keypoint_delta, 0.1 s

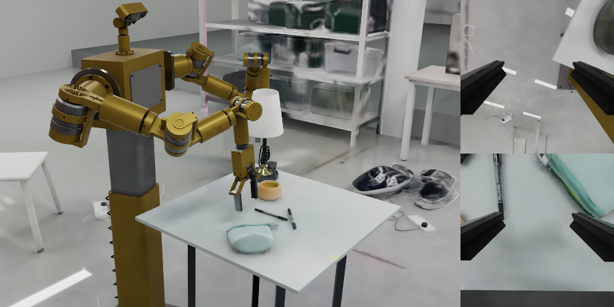R 61 804 1654, 9 100 3, -55 8 -83, 91. L 142 758 2261, -3 100 3, -33 2 -95, 91. Camera 862, 0 34 94, 100 0 0

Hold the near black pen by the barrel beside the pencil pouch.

R518491554530497474527494476 L500500498501500499500500500
